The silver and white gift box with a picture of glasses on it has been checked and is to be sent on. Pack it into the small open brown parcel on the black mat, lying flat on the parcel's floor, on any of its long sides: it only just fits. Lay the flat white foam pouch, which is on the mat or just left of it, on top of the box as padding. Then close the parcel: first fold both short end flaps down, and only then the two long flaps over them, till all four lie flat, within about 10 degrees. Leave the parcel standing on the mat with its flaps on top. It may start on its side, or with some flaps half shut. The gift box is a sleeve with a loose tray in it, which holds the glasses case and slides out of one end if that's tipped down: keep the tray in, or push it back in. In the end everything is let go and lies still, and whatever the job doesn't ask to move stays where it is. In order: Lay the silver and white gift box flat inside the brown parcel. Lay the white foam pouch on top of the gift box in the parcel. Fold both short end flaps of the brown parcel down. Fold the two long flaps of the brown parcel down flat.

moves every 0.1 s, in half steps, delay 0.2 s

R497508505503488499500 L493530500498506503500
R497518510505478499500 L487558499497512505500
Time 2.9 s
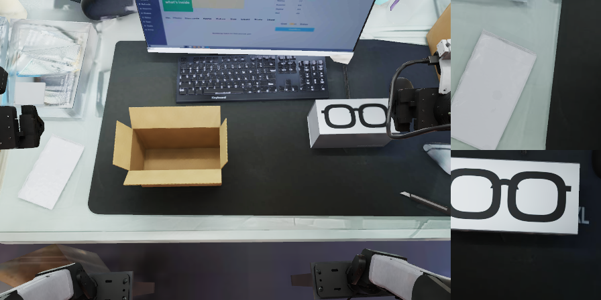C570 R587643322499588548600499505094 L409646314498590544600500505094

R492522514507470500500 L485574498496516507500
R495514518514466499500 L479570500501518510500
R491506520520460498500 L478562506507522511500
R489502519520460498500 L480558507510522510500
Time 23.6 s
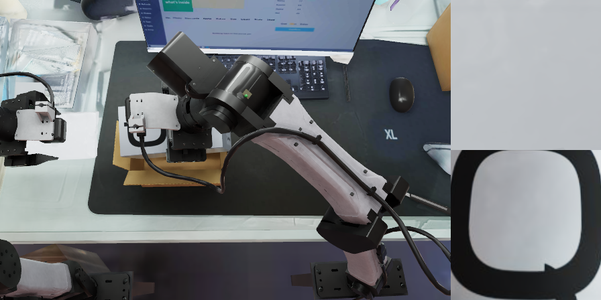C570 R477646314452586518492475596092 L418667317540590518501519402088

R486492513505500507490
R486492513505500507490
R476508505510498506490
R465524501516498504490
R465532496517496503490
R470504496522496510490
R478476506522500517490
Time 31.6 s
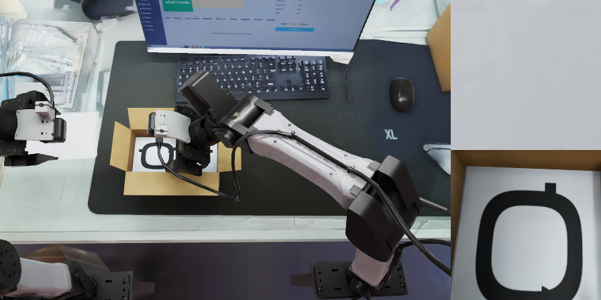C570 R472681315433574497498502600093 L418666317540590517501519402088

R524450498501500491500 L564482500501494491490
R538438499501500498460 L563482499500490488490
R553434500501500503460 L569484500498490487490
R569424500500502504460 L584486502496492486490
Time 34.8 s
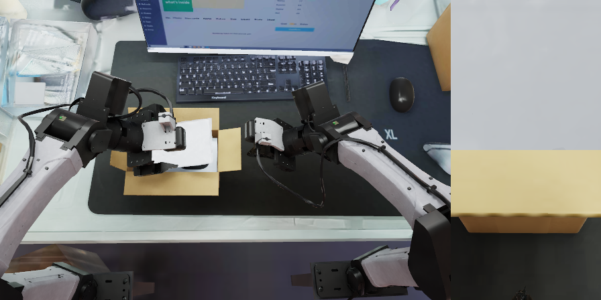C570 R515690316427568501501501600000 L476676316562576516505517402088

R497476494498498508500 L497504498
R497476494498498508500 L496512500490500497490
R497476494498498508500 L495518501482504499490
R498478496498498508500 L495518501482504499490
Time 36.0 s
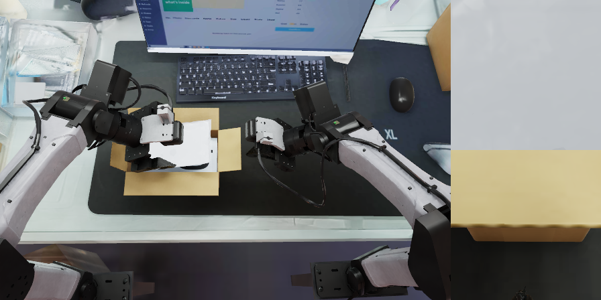C570 R515689315424565499500502600000 L475679317564577502499503400088

R500486500 L492506498494500499490
R502486501 L494506499494500499490
R501486503 L493506500494500499490
R500486504 L493506500494500499490
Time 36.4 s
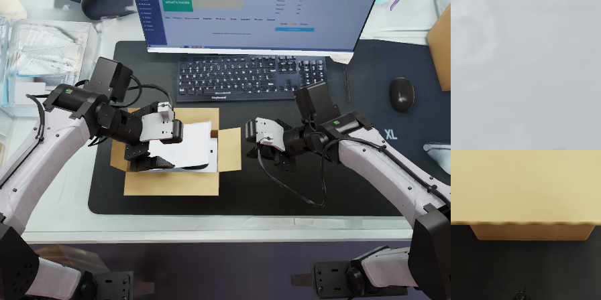C570 R515689315424565498500503600000 L475680317564577498498499400088

R497486505 L493506500494500499490
R497484505 L493506500492498498490
R498486503 L493506500492498498490
R498486503 L493506500491498499490
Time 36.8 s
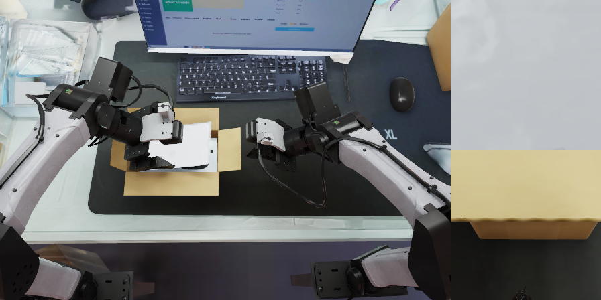C570 R515689315425566498500503600000 L475680316564577498497500400088

R498486503 L493506500493498500490
R498486503 L493506500493498500490
R498486503 L493508500493498500490
R498486503 L493508500493498500490
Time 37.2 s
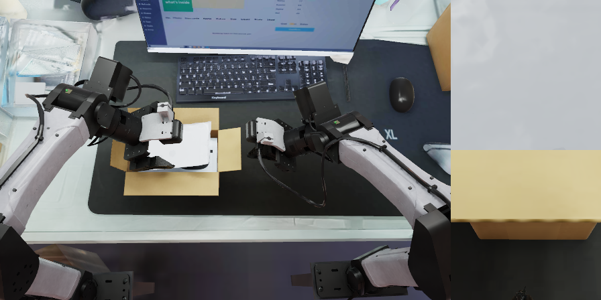C570 R515689315424566498500503600000 L475679316564577498497499400088

R498488503 L493508500493498500490
R499492502 L493508500493498500490
L493508500493498500490
L495508501494498499490
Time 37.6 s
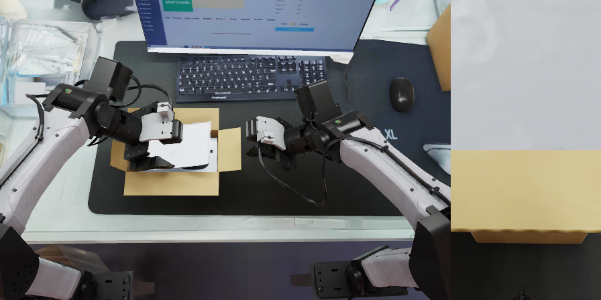C570 R515688315424565499500502600000 L475679316564577498497499400088

L497504501
hold
hold
hold
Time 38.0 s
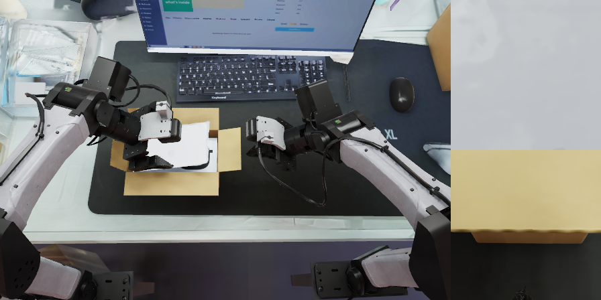C570 R515688315424565499500502600000 L474680317564577496498497400088

hold
hold
hold
hold
L500502500500500500514
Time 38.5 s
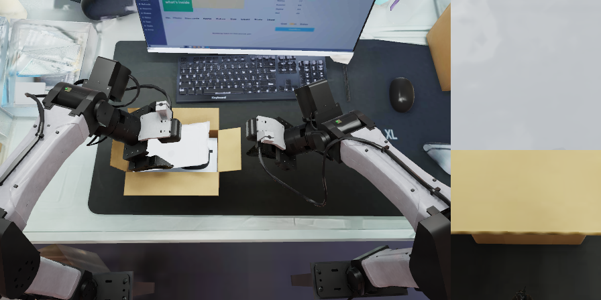C570 R515687315424565499500502600000 L474680316564576496498496400088

L500502500500500500508
L500502500500500500506
hold
L498502503
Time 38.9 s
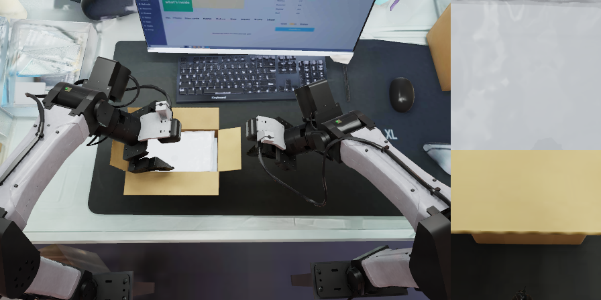C570 R515687315424565499500502600000 L474680316565576495498496400093

L498502503
L498502503
L498502503
L491472504
L485444503
L483432502
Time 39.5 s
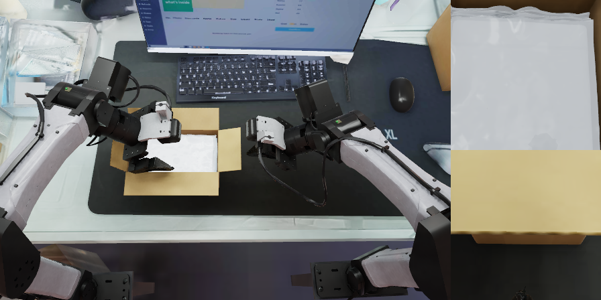C570 R515687315424565499500502600000 L474680316565576495498496400093

L466434492498500499460
L449444480494502499460
L444452477492502498460
L438466476498504492460
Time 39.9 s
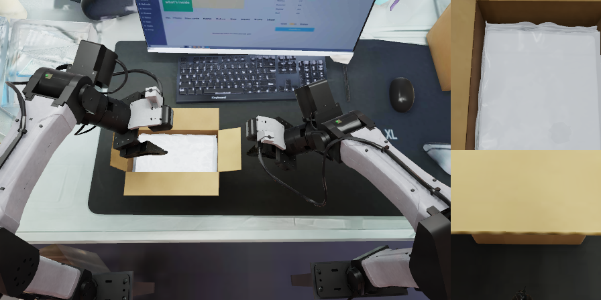C570 R515687315424565499500502600000 L470670320565576500499500400065

L431484472502506489460
L421494473505506487475
L447496472504508489493
L452496468509510489500
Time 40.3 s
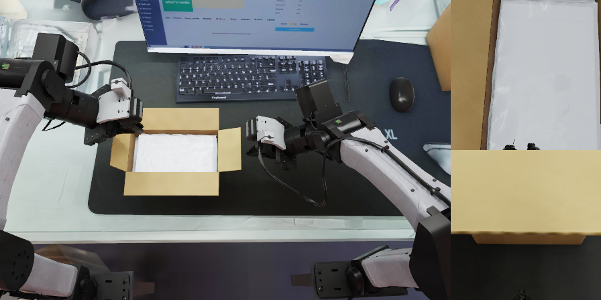C570 R515687315424565499500502600000 L458665321567574503502502400004

L447496467513510489500
L430498469518508489500
L451496469514508492500
L474520469502510492500
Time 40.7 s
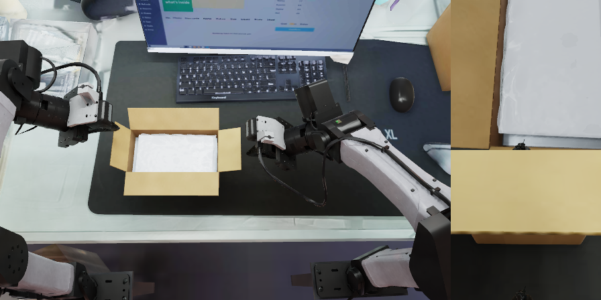C570 R515687315424565499500502600000 L446665321570571508502509400000

L488548468493510492500
L492554470487508490500
R481488501 L497568477476504489500
R461476503 L507576483469504487500
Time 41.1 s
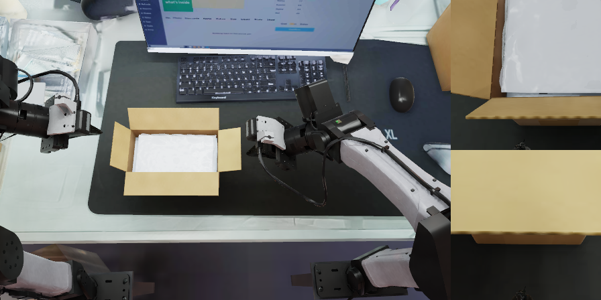C570 R515687315424565499500502600000 L439668319572569510500514401000

R451460504 L535548483473502487500
R449456501 L556512486482502492500
R449468501494504494500 L580488488494500494500
R444478500493506492500 L598486489496500495500
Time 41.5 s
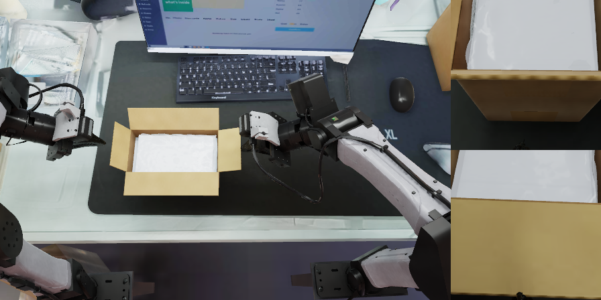C570 R510681316422563499498498600000 L438678318575566501499502400000

R459498499492506491500 L576486488498496496500
R450526503490508490500 L565506491498494496500
R439552506488510489500 L561528494498492496500
R431570509490508490500 L550540494497494498500
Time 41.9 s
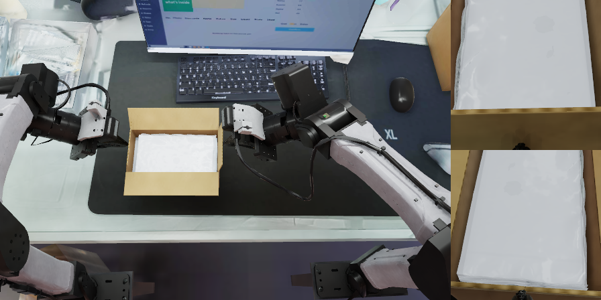C570 R501672315421561499496496600000 L450678317575566497496500400000

R428572517495510493500 L539538497
R452564528502510497500 L519540499
R471562527504510498500 L510554494
R484564523504510498500 L505552491498500508500
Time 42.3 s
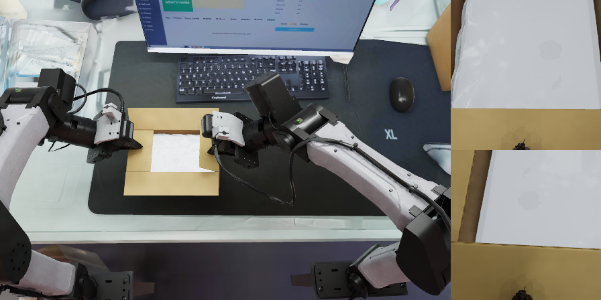C570 R493679313424564495496503600000 L457681317578562499499500400000

R491574516500508496500 L502552489495500513500
R491568511499508495500 L496552486493500517500
R494560510498508492500 L495552485494500519500
R497560505496506491500 L486522488493496517500
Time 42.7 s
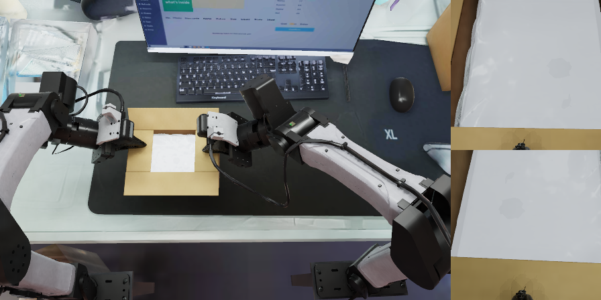C570 R491681315422563497497500600000 L459681318582557501500502400000

R498560503494506490500 L477494492491492516500
R499560502494506490500 L472476493492490514500
R516522496494506494500 L465442496492484509500
R535484488495506497500 L465408496493480500500
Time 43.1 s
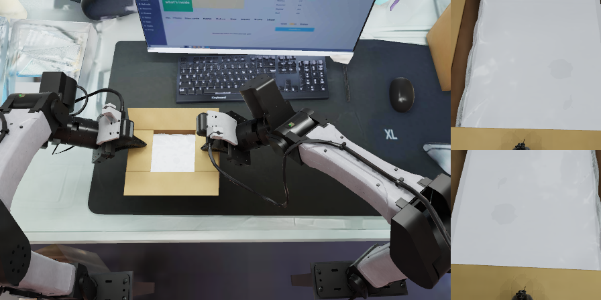C570 R490681316421562499497499600000 L458681319581558502501502400000

R548464477494506503500 L468414519494484499500
R557446466495504509500 L475434536494490499500
R553452464496502511500 L484462544489494498500
R554490446491500516500 L487492550483498497500
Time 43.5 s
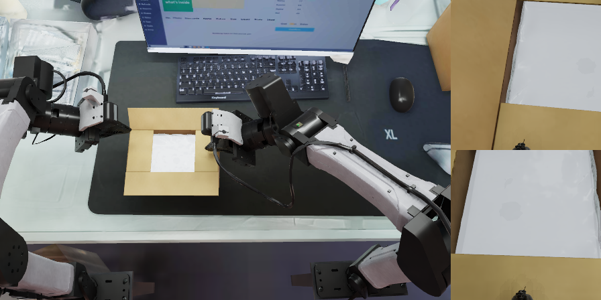C570 R493676315420560500499499600000 L452670324580559511509505401000

R557524433489500519500 L488500553483498497500
R560542428492500523500 L487496559488498497500
R534520457497500521500 L492494534490500497500
R504524472502500524500 L503510527490500497500
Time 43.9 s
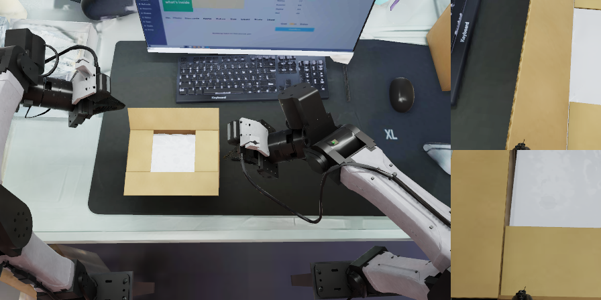C570 R503672305416554499499501600000 L449667336580560511511503401000

R484538479504500525500 L512524523489502498500
R484562475500502523500 L517530531490502497500
R485538487503502518500 L515522522492500498500
R478514494509502521500 L523522508494500499500
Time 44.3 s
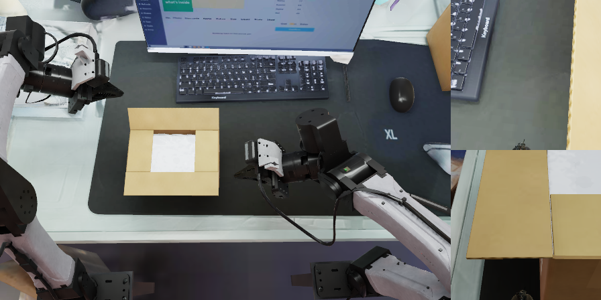C570 R507679299411546498500504600000 L447669343580560511512502401000

R474508497510502519500 L529520503
R478524490504500516500 L532524500
R480528491502500513500 L533528496
R484526496503502511500 L527522497
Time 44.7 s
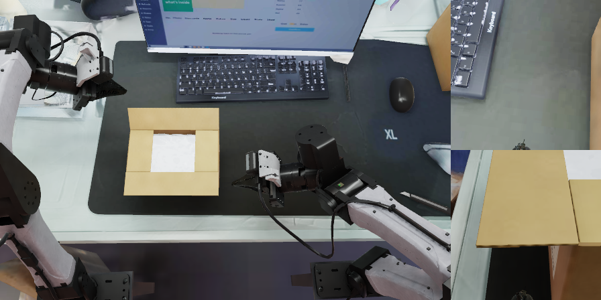C570 R506683296408539499500502600000 L448673346580560510512500401000

R485528494502502508500 L525518496
R488526493500502507500 L524516495
R488528493499502506500 L525516493
R490532494499504506500 L525514493
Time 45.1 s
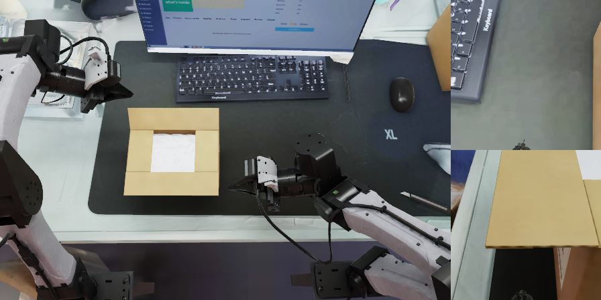C570 R504685295406535499499501600000 L450677346580560509512499401000

R492528493 L522508494
R495522497 L518502492
R496514500 L516498493
R497516501 L515498490
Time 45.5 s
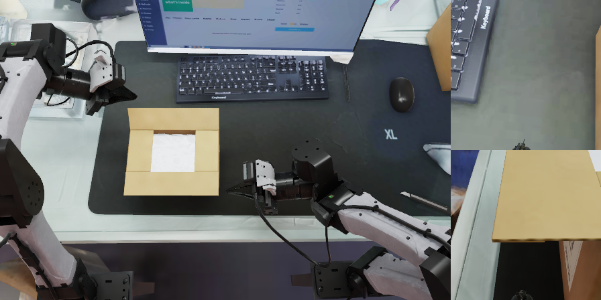C570 R503688294405533498499501600000 L452679347580559509512499401000

R498520499 L515498490
R499522497 L515498490
R499522497 L516498488
R499522497 L514498487
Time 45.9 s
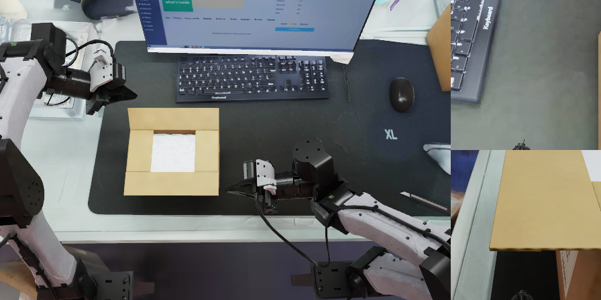C570 R503687295405531499499500600000 L452679347580559510512500401000

R499524497 L514498487
R499524497 L516498488
R499524497 L516498488
R499524497 L514498487
R500524496 L514498487
R499520497 L514498487
R499512502 L516496488
R499512502 L514496487
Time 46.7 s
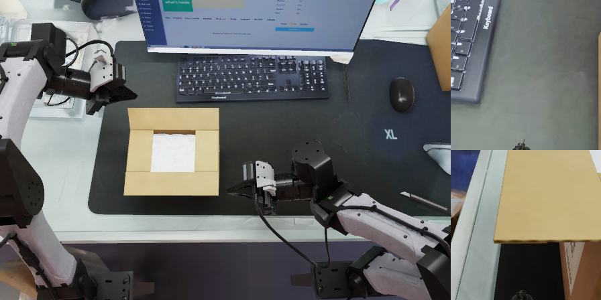C570 R503688294405532498499501600000 L452679347580559510512500401000

R499512502 L512494491
R499514502 L509494492
R501514503 L509492492
R501514503 L509494492
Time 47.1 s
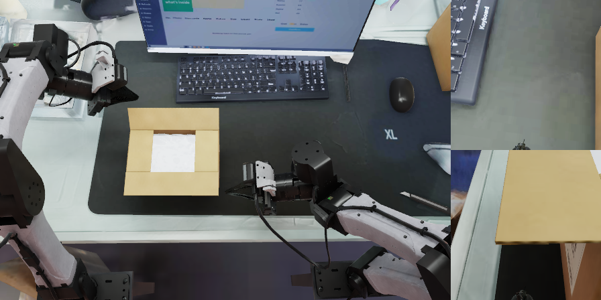C570 R502688294405531498499501600000 L452680347580559509512498401000

R501514503 L508492493
R501514503 L509492492
R501514503 L508492493
R501514503 L508492493
R501514503 L508492493
R499512502 L508492493
R498506503 L508492493
L508492493
L506492494
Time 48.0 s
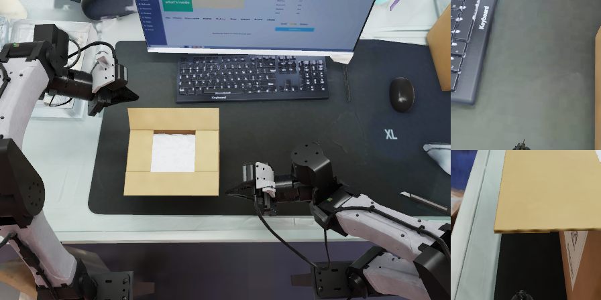C570 R503689294405532499500502600000 L453680346580559509512498401000

L502490497
L501492498
L501494498
L501494498
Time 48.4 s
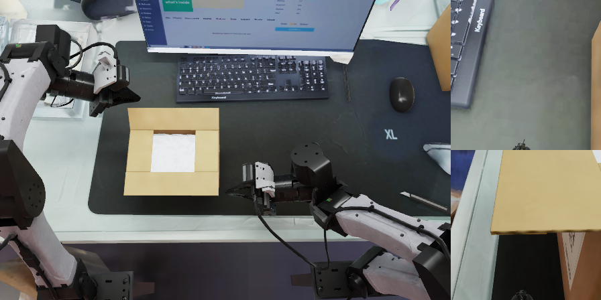C570 R502689294405532500500501600000 L454680346580559508512498401000

L501494498
R482500499 L501494498
R464500498 L501494498
R449498501 L501494498
R443488511 L500496500
R456474521506504506500
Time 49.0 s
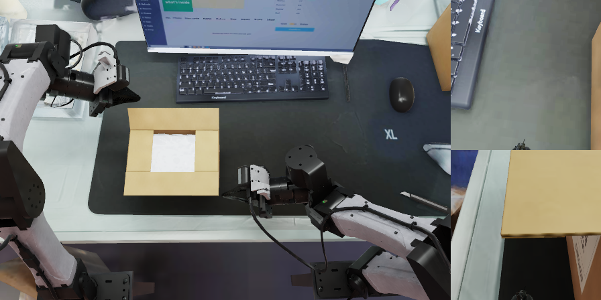C570 R500692292406534498499503600000 L454679346580559508512498401000

R472468525509506508500
R487446523508504507500 L502492476
R491428520506502506500 L505486452
R492412507505502503500 L504474433
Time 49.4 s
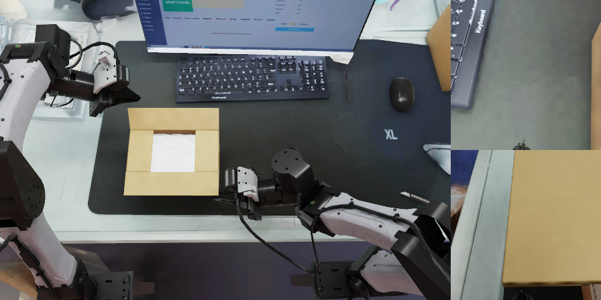C570 R495693292406535498499504600000 L454679345580559508512498401000

R498408492504502500500 L503464430
R500422504503502488500 L502476425
R499438525500500477500 L499494417
R501460531500502477500 L498506439
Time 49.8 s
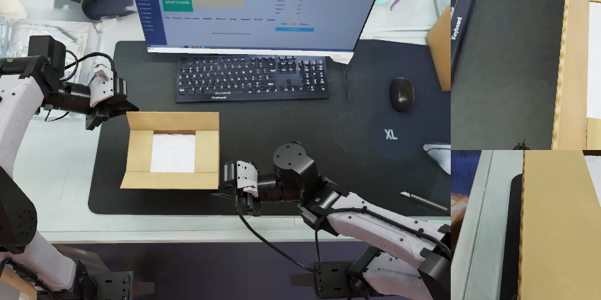C570 R494682292406533500500501600000 L454675335580559510512500401000

R508480542498500467500 L498530460
R517504556495502456500 L500552472
R516512573496502454500 L500564479
R517520572498500455500 L499556495
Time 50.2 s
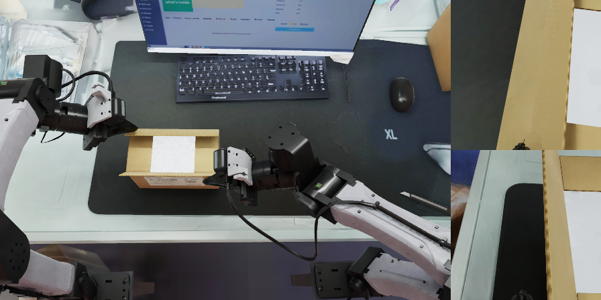C570 R491674297409541499499500600000 L455675324580559509512498401000

R521552549497498466500 L497542510507500500500
R520572534496498475500 L495550509
R521568516497498485500 L493550508
R517554510499498490500 L490550506497500510500
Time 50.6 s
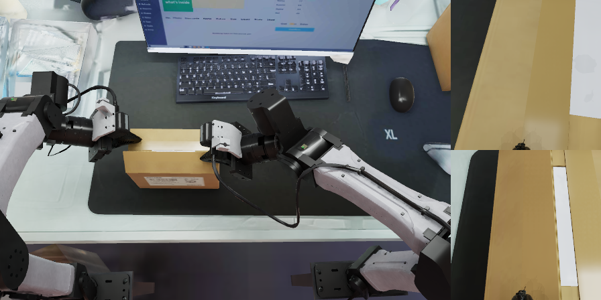C570 R490676308417556500501500600000 L456681321582556509511499401000

R515546506 L486550504493498512500
R516556504 L485550503492498514500
R517556503497500494500 L477522500494498515500
R521554500493502489500 L466492499496498516500
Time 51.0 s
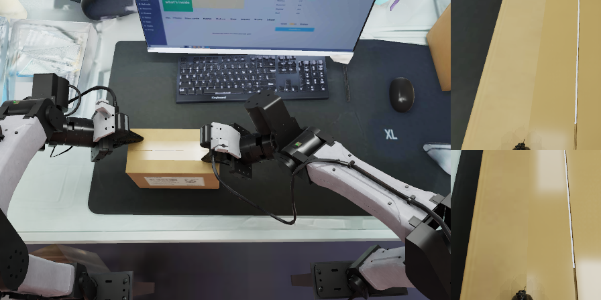C570 R490681310418557500499499600000 L457681322584554510511502401000

R523554500490502485500 L459464499498498515500
R524554498488504484500 L464464498497500512500
R524554498488504484500 L455452495506500510540
R524556498488504484500 L446446485510500510540
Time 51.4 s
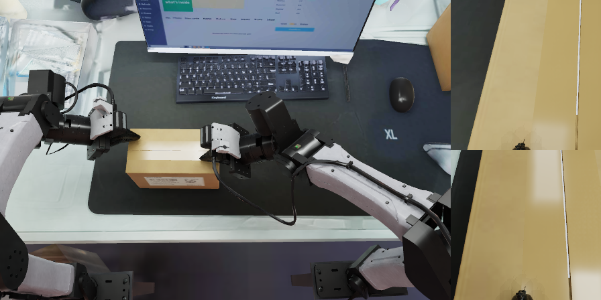C570 R489681310416554500498497600000 L455678322582557511511503401000

R525554496488504484500 L435434486517500510540
R534526497489504482500 L428434484524502514540
R543498497488504481500 L428446482526502515540
R550476497488504481500 L431460479523504516528
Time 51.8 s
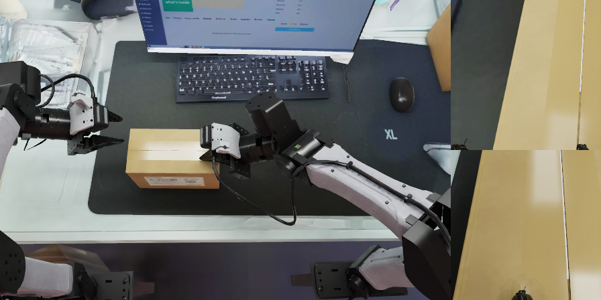C570 R489681310415553501498496600000 L447669323579558517513511401057

R562452496490504485540 L429462480520504518512
R568430493494502490540 L428460482517504519500
R565414491499498495540 L430462481514504520500
R570410490501496498540 L454478480506504513500
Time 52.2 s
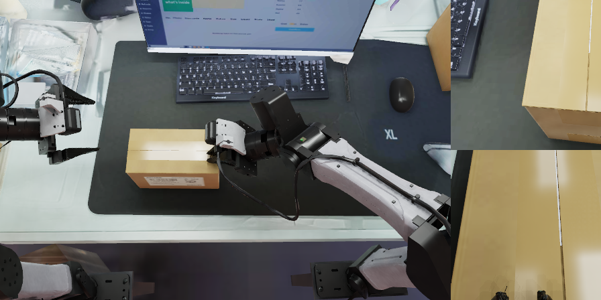C570 R493681311419558500500501600015 L438663322576560525513524404093

R576420484500494500540 L476494482498506508500
R580434477497492501528 L490504485494504503500
R560446472496492502512 L492502491494502503500
R547448470497490505505 L490502494494502503500
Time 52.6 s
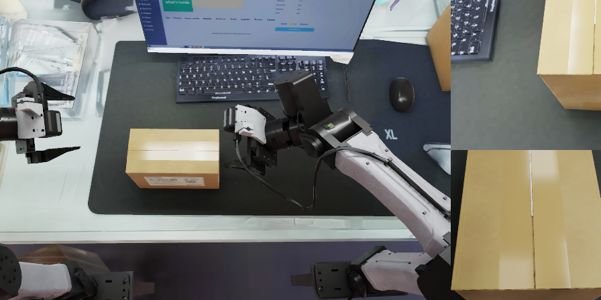C570 R504670314421561503504500600085 L430658321572563530510534406093

R540448470497490505500 L490502494495500501500
R542444476499490506500 L491502495495500501500
R536442477500492507500 L491502495495500501500
R531448474500492507500 L491502495495500501500
